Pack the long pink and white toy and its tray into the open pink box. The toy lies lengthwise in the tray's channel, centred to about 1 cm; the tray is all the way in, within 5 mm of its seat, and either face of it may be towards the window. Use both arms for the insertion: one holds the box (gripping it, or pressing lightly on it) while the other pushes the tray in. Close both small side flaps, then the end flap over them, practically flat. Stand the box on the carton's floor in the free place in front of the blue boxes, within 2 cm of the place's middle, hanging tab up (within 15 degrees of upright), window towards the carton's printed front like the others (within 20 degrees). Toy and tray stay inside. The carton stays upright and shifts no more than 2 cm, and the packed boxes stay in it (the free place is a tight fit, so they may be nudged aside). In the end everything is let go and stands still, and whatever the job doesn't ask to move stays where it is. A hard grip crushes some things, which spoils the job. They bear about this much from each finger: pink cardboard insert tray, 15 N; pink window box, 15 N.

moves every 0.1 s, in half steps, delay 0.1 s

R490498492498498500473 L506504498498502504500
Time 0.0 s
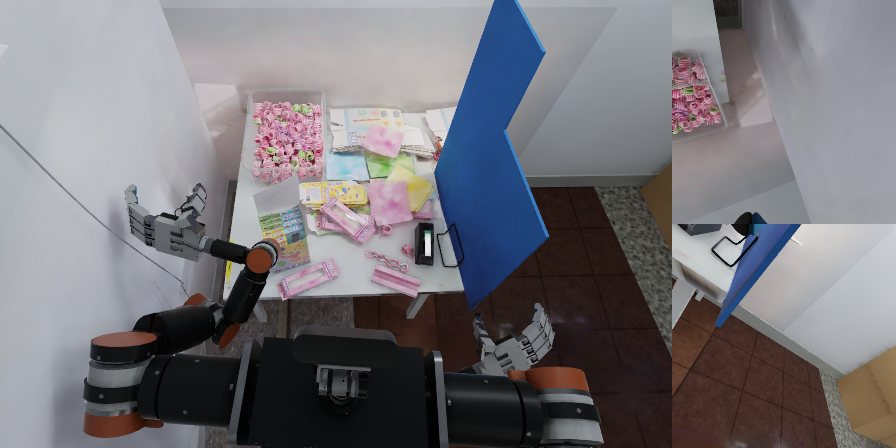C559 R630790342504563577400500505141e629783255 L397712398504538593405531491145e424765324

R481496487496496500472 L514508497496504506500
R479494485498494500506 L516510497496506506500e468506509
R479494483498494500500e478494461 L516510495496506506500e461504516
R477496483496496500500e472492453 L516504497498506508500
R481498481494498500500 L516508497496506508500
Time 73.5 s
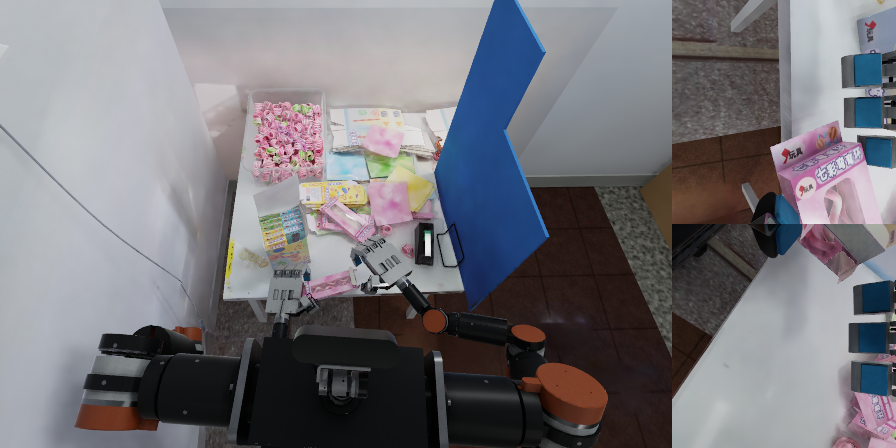C559 R527796379483599500505500400072e637764319 L480808366522597510453501588055e398783297

R503502518494498506513
R501500516494498506500
R501500514496498506500
R501502512496498506500
R500500510496498506500
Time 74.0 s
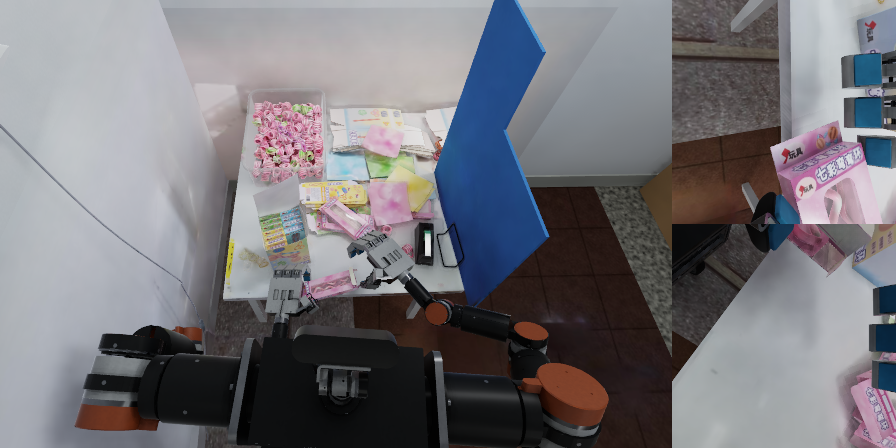C559 R527796382477597494507496400084e638762320 L480808366522597510453501588055e398783297

R500500508
R500500508498500502515
R496500508498500504515
R496500508498498504507
R498502506498498504500
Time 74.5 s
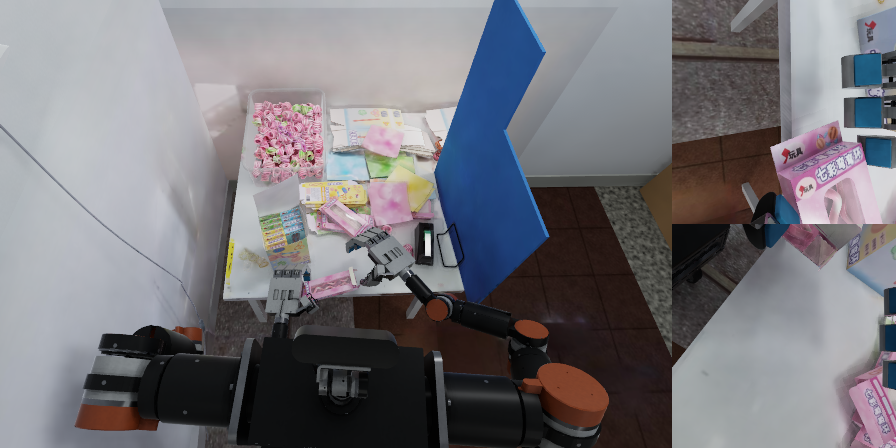C559 R526796384473596492508494401097e638761321 L480808366522597510453502588055e398783297

R500502506
R498502504498500502500
R498500504
R498500504498498502500
R496500502
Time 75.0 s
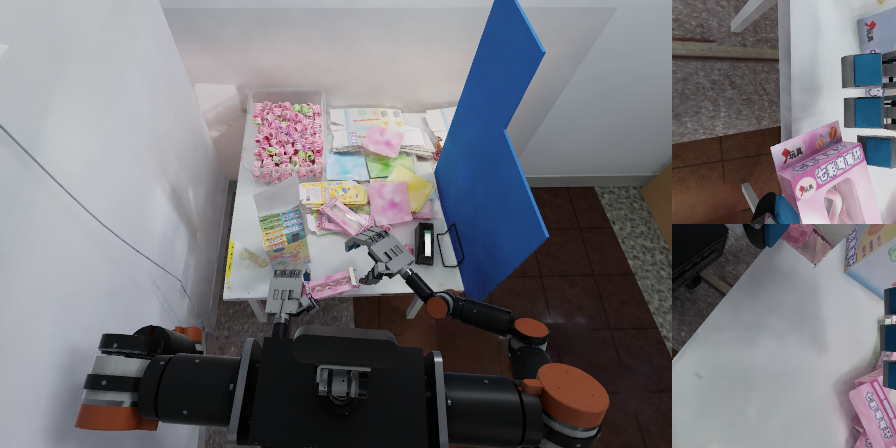C559 R526797386470595489510492401097e637761322 L480808366522597510453502588055e398783297

R498502502
R496502498
R496502498
R496500500
R496500500
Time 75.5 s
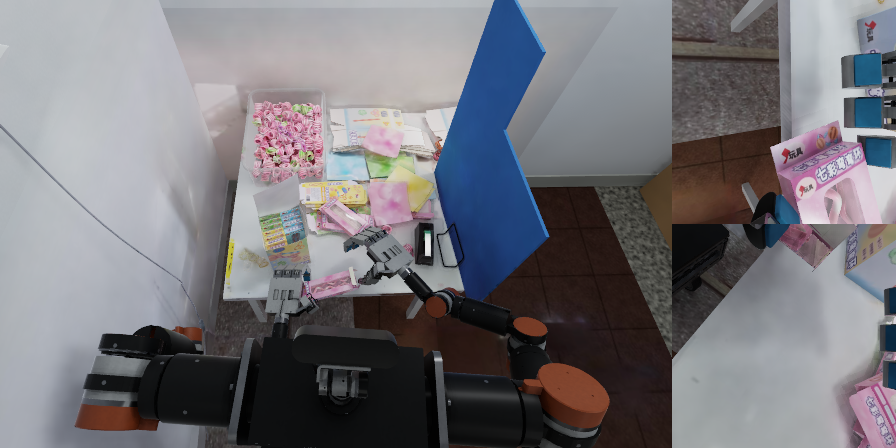C559 R525797386470595489510492401097e637760322 L480808366522597510453502588055e398783297

hold
hold
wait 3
R498502500
R496502498
R496500498
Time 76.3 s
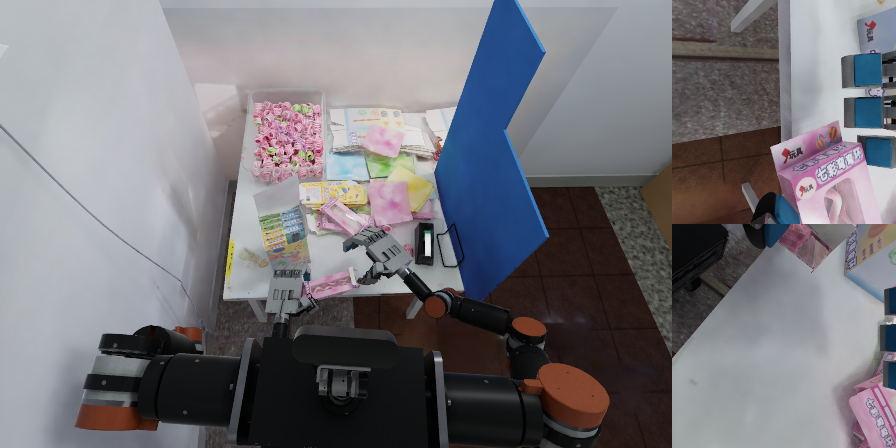C559 R524797386470595489510492401097e636760323 L480808366522597510453502588055e398783297

R496500500
R496502500
hold
R496500498
R494502498
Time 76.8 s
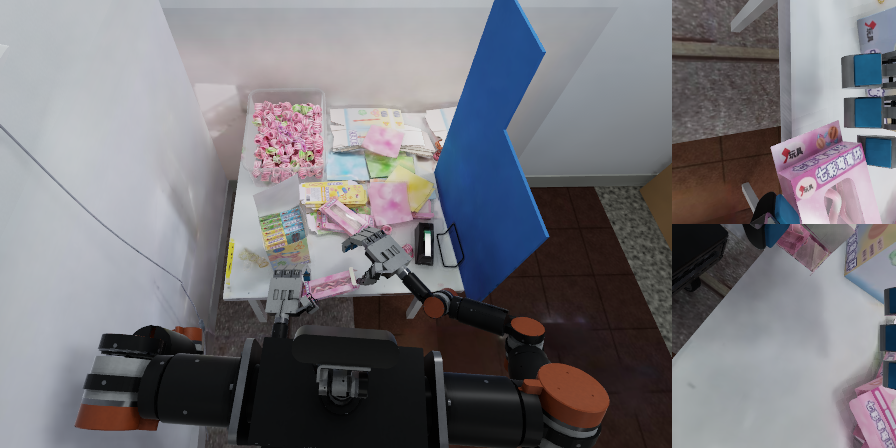C559 R523797385470595489510492401097e635761322 L480808366522597510453502588055e398783297

R496502498
R500500500
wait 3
R510502494500504500500
R519504487500506502500
R521504483500506504500
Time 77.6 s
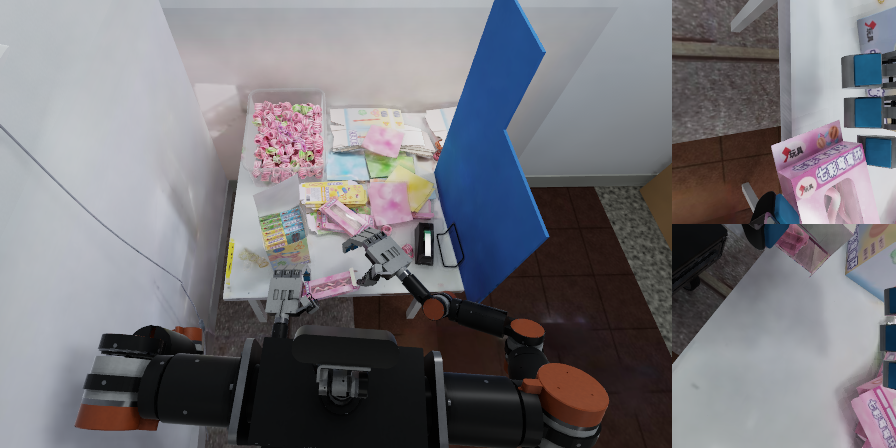C559 R524798384470595490508492401097e636762321 L480808366522597510453501588055e398783297

R519502487
R513502483502508494495
R511502477503512486495
R505502468501512486500
R503500476502510490500
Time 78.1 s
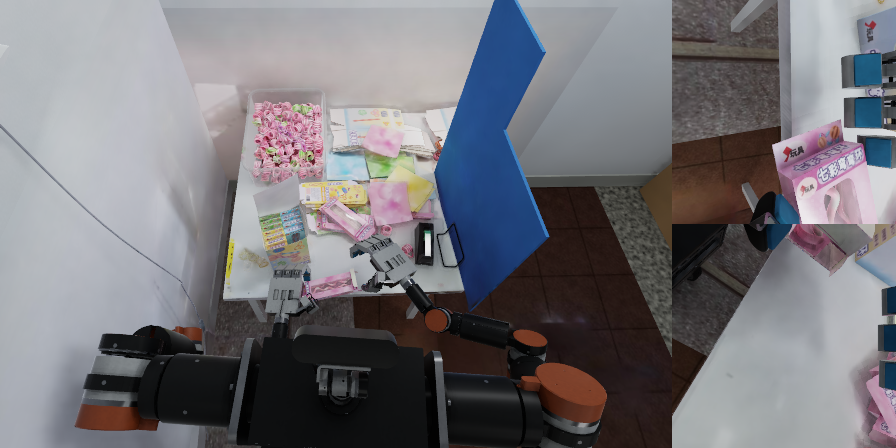C559 R529799380476597495500495400093e637767315 L480808366522597510453501588055e398783297

R501500476502510490500
R505502474503512486500
R499502476502508490500
R491502488502502498494
R486502495502498500494
